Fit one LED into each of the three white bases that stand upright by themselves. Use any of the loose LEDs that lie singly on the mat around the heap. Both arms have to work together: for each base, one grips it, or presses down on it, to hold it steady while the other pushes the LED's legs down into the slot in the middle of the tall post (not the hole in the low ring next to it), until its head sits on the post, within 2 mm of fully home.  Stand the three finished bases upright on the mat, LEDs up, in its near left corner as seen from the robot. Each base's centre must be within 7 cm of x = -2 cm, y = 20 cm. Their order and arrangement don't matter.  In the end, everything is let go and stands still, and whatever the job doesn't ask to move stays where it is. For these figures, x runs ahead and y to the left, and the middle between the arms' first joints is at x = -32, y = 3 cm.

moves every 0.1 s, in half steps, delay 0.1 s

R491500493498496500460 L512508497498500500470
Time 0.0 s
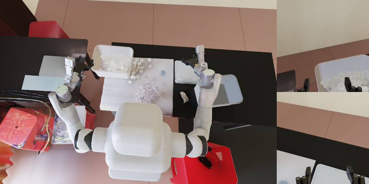C572 R591764396481556581597498524070e595752268 L427736377529526592595500470070e424763253

R485502485496490500460 L521518492496502500470
R472502474494482499460 L541532484494502503479
R465504467494478497473 L552542479492502503495
R469504469494478497484 L555540481492504501500
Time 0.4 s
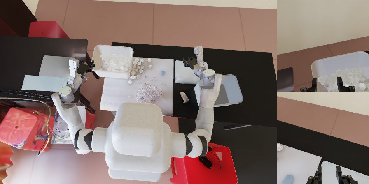C572 R585764391472559576594499535019e598750267 L433741374529530591595501469040e427763250

R469504469494478495494 L553540481492502501500
R465504467494476495500 L554544479492502503500
R463504465494476495500 L558544479492504503500
R465504465492478495500 L558544479492504503500
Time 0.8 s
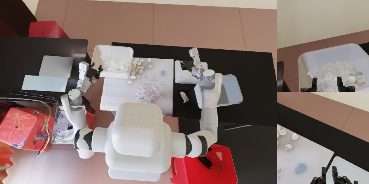C572 R578765385462563568587499550013e604746265 L443749371530535589595501468040e431764244

R463502463492476495500 L560544479492504501500
R465502467494476495500 L558544477492504501500
R467500467495476494500 L558544477492502503500
R463502465494476495500 L560544479490502503500
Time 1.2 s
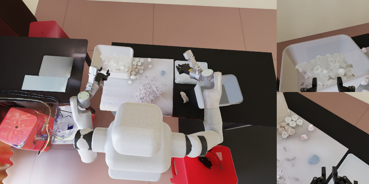C572 R570765378453567557577500563013e609742265 L454758367530540587594501467040e435763239

R463502467494476495500 L560542479492504501500e500494478
R463500469495476492500 L558542479492504501500e496492478
R463500467495476492500 L558548477490504503500
R465500467495476492500 L556546479490504503500
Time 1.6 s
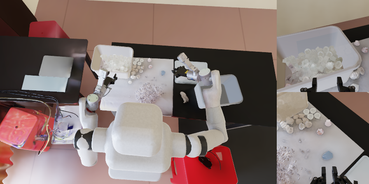C572 R562766371447572545565500576013e613738266 L465766363531545584594501465040e437762234

R465500467497476492500 L558548479492504501500
R463500467497476492500 L558550479492504501500
R463500467495476492500e523466516 L556550479490502501500e501498492
R467498471497478494500e523464516 L555548483490502503500e498500500
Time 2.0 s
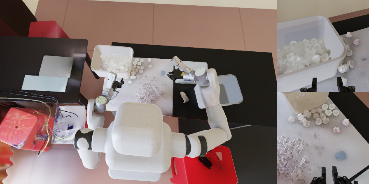C572 R554767363443575533552501586013e615735268 L475775360531550581593500464040e440762232

R478498476499480492500 L557552483490504503500
R478500478497484494500 L551546488492504503500
R483498487498490496500 L534528493
R489498493500494498500 L522526500
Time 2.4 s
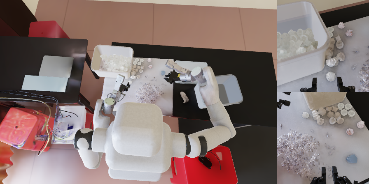C572 R550767359443578526542501591013e618730271 L484784357532555577593500462040e440762233

R494498495e512478505 L516528505498500502500e485504513
R494500495500496498500e514476505 L516530505e482504520
R502500496500496496500 L514522505498504502500
R498498498 L512520503
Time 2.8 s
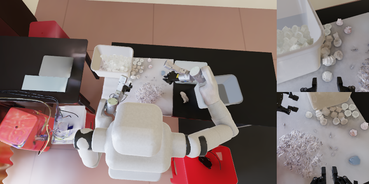C572 R548767358443579524540500592013e619728272 L487789358531556577593500462040e439763234

R498500498500498500500 L508516503
L506510501
Re508484503 L506508503
Re510482503 L506508505498500500500e487502515
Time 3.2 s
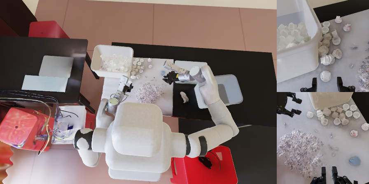C572 R547767358442578524539501592013e620727272 L488791358532557576592500461040e439763235

R506500501 L505512506e483502517
L503510506
L502508504
hold
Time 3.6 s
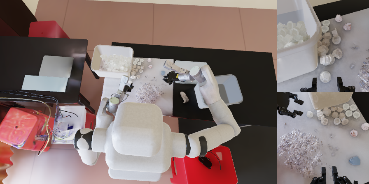C572 R548767358443579524539500592013e621726272 L488793359531557576592500462040e437763237

hold
hold
hold
hold
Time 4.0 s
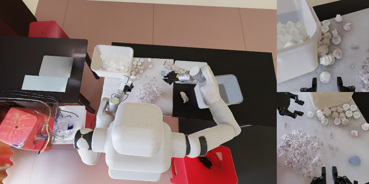C572 R548767358443579524539500592013e621725272 L488793359532557576592500461040e437763237

hold
L502504502
L502510504
L501512506
L501512506
L503510506
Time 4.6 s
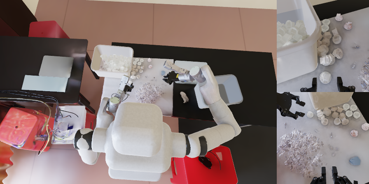C572 R548767358443579524539500592013e621725272 L488795360531557576592500461040e437763238

L503510506e489502511
L503510506e487502513
L501512508
L501512506
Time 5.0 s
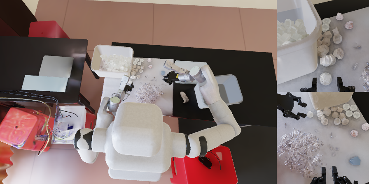C572 R548767358443579524539500592013e621725272 L489797362532557576592500461040e436764240

L501510506
L503510506
L503510506
L505512506
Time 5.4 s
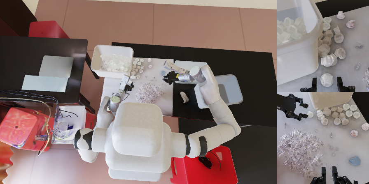C572 R548767358443579524539500592013e621725272 L489799363531557576592500462040e436764241

L505512506
L503510506e491500511
L503510506e489500511
L501512506
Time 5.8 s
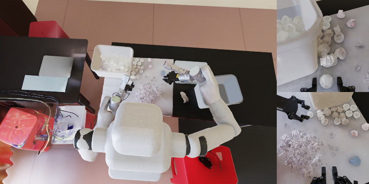C572 R548767358443579524539500592013e621725272 L489802364532557576592500462040e435764243

L503512506
L502510504
L504510504
L504510502
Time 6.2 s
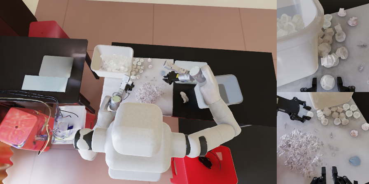C572 R548767358443579524539500592013e621725272 L490804365532557576592500461040e435764244

L502506502
L500506498
L500506498
L500506496
L500506496
L500506496
L500504496
L500504498
L500504498
L500504498498500500472
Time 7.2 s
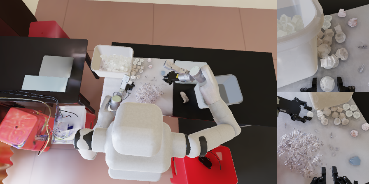C572 R548767358443579524539500592013e621725272 L490804366532557576592500462040e435764244

L500504498498500500472
L500504498498500500480
L500504498500500500485
L500504498500500500485
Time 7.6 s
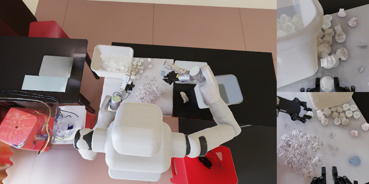C572 R548767358443579524539500592013e621725272 L490804366532557576592500462027e435764244

L500504498498500500485
R485506493500498496500 L499490494
R473510488497498492500 L497476492
R448516480495498490500 L491456491502508498490
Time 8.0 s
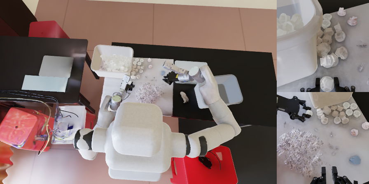C572 R547769357446581523539500592013e620726274 L490803364531559575592500461027e434764244

R434520478495498486500 L483440493504514498490
R429520474495496488500 L475442494504514500490
R428516476495494488500 L471454492506516499490
R430520476495496486500 L463468489506520499490
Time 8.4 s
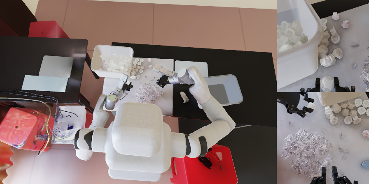C572 R536774352454587519539501592013e615729280 L487795361540557571587499451027e426762244

R424518474495496486500 L455476490504522500490
R446508483497496492500 L470482497504514500490
R448510484497496492500 L470482497504514502490
R444518481497498486500 L471482488504520498490
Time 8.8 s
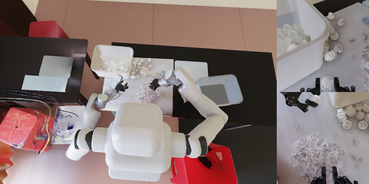C572 R523777348458590515536502593013e609727290 L481792359550557566580498440027e415757244

R442528479496500476500e479372610 L455480490506520499490
R463520489498500478500e478396588 L467488495504512502490
R457522486498500476500e453418586 L469490495502514502490
R449522488498498478500e433442580 L469486489502520498490
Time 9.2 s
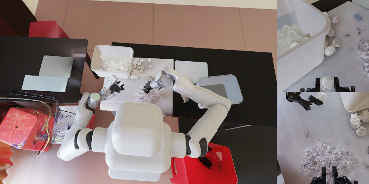C572 R515782344468594511538502592013e606714302 L475790356558555560572499431027e406752244

R434520484498494482500 L453486490504522500490
R455510490501496490500 L469490495504512500490
R452516484497494490500e439484539 L469490495504512500490
R446528481495496486500e422480545 L469486489502520498490
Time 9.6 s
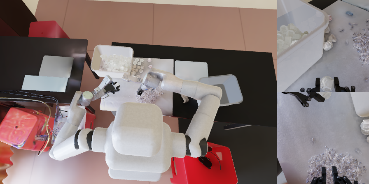C572 R506785341476597509537501593013e595709312 L469789354565554554565499424027e399747245

R432530478496496482500 L453488490502522502490
R453518486499496490500 L470490497504514502490
R463526487497496492500e444484521 L470490497504514500490
R473538488495498490500e444476521 L469488489502520498490
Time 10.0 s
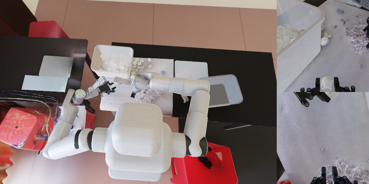C572 R497790338484599506536500593013e581708319 L462788352571553546554499416027e394742246

R471534492499496490500 L459488493502518500490
R478524496499498494500 L474488498504512500490
R486518495e471478509 L478488498504512500490
R494516495e477466510 L482488496502512498490
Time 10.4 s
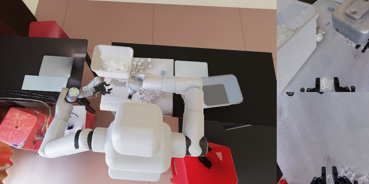C572 R492797336489599503535501594013e572705321 L456787349577552536543499410027e390738248

R498508504 L480488500504510500490
R498506504 L484488499504510500490
R496508498e480476506 L486488499502508500490
R498508496e478468506 L490490503502506498490
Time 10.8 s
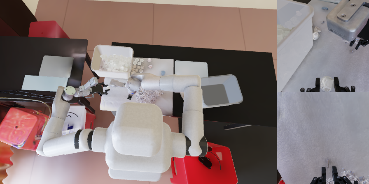C572 R492799336489599503536501593013e569701322 L452786347579552531538499407027e389736250

L492490501504506498490
L492490499504508500490
R496498498 L492492499502506500490
R496500496e486484503 L496492502e489484509
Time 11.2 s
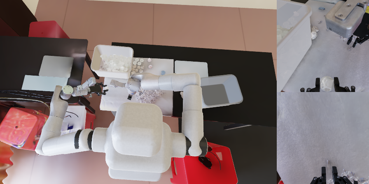C572 R492799337490599504535499594013e568697323 L450786347581552529534499406027e388735251

Re488484503 L502492502e491486507
L502494502
L504494502
L504494502
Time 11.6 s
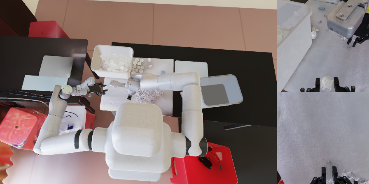C572 R492799337490599504535499594013e567696323 L450786347581552529534499406027e387733252

L504494502
L504494502
L502496502
hold
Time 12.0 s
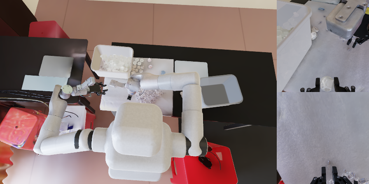C572 R492799337490599504535500594013e567696323 L450785347581551529534500406027e387733252

hold
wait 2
R498504502
R494510505
R493512507
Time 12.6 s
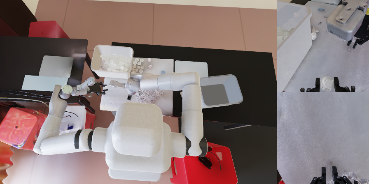C572 R491800337490599504534500594013e566696323 L450785347581551529534500406027e387733252

R496510502
R496510502e484496501
R494512505498500498500e480496502
R493512509
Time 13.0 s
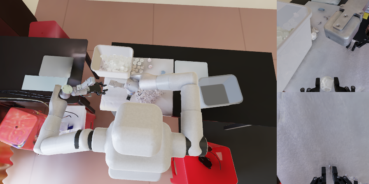C572 R490802337490599503534501594013e564696323 L450785347581551529534500406027e387733252

R495508508
R496510502
R494512503
R494514503
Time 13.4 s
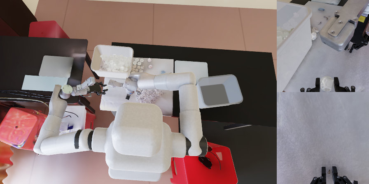C572 R489804338490599503534500594013e561697323 L450785347581551529534500406027e387733252

R494512503
R500512500
R504512500
R506508499
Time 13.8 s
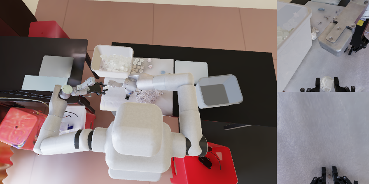C572 R488806338490599503534500594012e560698323 L450785347581551529534500406027e387733252

R504504500
R504504500
R504504500
R504504500
R504504502
R504504502
R504504500
R504504500500502500488
R504504500500502500488
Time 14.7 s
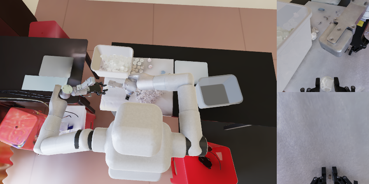C572 R488806338490599503534500594006e560698323 L450785347581551529534500406027e387733252

R504502500500502500495
hold
hold
hold
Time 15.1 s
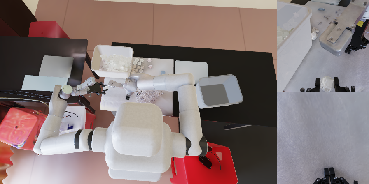C572 R489806338490599504535500594002e561698323 L450785347581551529534500406027e387733252

R500486500 L510496495500506500490
R500470500 L519492490500512500490
R500442502505496510498 L539484483502520498490
R502426502510494519498 L552480475502526498490
R504440504508496517498 L543484482502520498490e490484529
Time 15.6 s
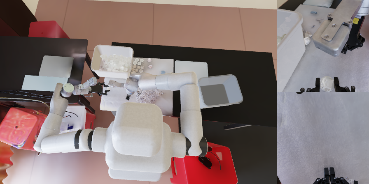C572 R489798337484599505533500594002e567695323 L457782344585550518521500402027e387733256

R508454499508496521498 L545480482502522498490e489482537
R507456493508494527498 L552480473500530500490
R511466493506496522498 L546480480500524498490
R512466497506496524498 L549480482502522498490
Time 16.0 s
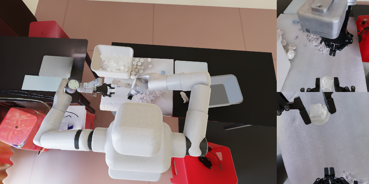C572 R491790336469595509530500596002e580691321 L466779339587549504505500400027e386732262

R509460493509494529498 L556478473502528498490e504496546
R514470495506498522498 L548480480502524498490e498486544
R515468491506496524498 L541482482500522500490
R513458489509492531498 L546480478500526498490
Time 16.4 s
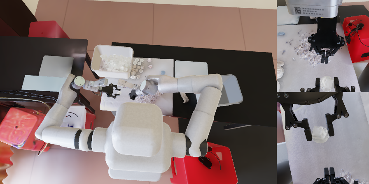C572 R491783334452587512525500597002e594690316 L475775335587548489488500401027e387732270

R521456486507494536498e590510446 L541482484500520498490
R521454488507494536498e587516440 L528488494500512498490e499484530
R521456486505494538498 L512496497e488470521
R521456486505494538498
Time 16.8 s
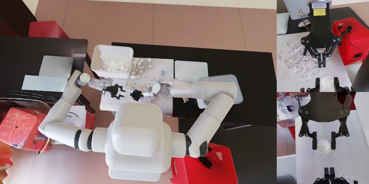C572 R494774331430570513518500598002e608691306 L482772332586546480478500403027e389733275

R523458488503494536498
R519456488503494536498
R515456493503494536498 Le489476509
R513456493501494536498 Le487470509
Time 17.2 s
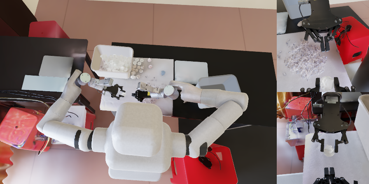C572 R496764328413548509512501599002e618694296 L482772332587546480478500402027e388730276

R504458500501494536498 L494502501
R494458505503494536498e507534485
R477474516503492536498e487548509
R466490523499492538498
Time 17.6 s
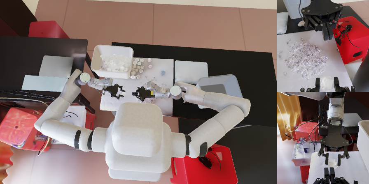C572 R495755329403523505506501600002e618700294 L481773332586547480478500403027e387727278

R456506522497492536498 Le489474509
R455510516499492534498 Le489472509
R469510509500494522498
R472514504499496514498
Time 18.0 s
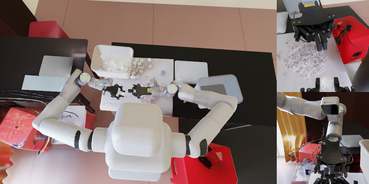C572 R488756332400501500500503600002e611710299 L481773332586547480478500403027e386725279

R474510506499496514498
R474510502499496514498
R478510502499496512498 Le493480507
R484506501499498508498 Le493480507
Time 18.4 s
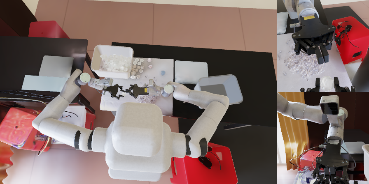C572 R484758333400492497497503600002e605716302 L482772332587546480478500403027e385724279

R486506503501500506498
R486504501
R486506499500498504498
R486504501501498506498
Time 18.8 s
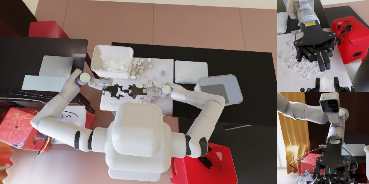C572 R482760333401489497496503600002e602720303 L481773332586547480478500403027e385722280

R490504503
R492500501 Le496486504
R496496500 Le496486504
R496496502
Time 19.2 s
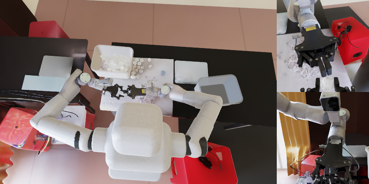C572 R481761333401488496496503600002e601721303 L481773332586547480478500403027e385721280

R498496502
R498496502
R498496502
hold
hold
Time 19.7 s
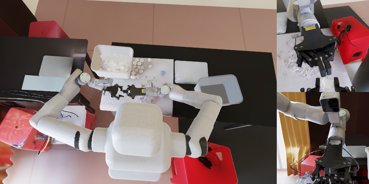C572 R481761333401487496496503600002e601721303 L481773332586547480478500403027e385721280

hold
hold
R496502502
R492506505
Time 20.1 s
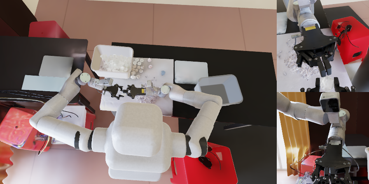C572 R481761333401488496496503600002e600722303 L481772332586547480478500403027e384721280

R492506505
R494508503
R496508500
R498506498
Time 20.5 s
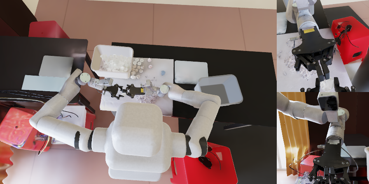C572 R480762334401488496496503600002e599722304 L481772332586547480478500403027e384721280

R500504498
R502504498
R502504498
R502506498
R502506498
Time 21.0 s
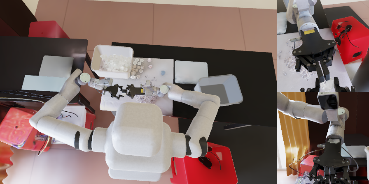C572 R480762334401487496496503600002e598723304 L481772332586547480478500403028e384721280

R500504498
R500504498
R502504498
R502504498
R502504498
R502506500
R500506500
R500504500
